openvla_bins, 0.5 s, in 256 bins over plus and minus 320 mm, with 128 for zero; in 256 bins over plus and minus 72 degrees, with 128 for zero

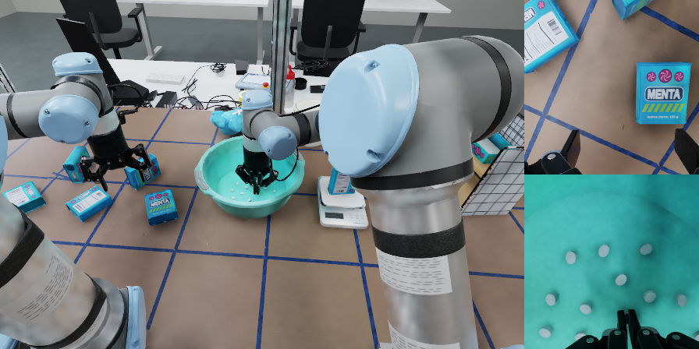R -16 48 925, -1 74 67, 97 16 -17, 7. L -353 26 758, -1 74 67, 92 -25 29, 87. Camera 674, 1 -74 -67

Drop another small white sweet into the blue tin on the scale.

142 105 106 128 124 125 0 128 128 128 128 128 128 253
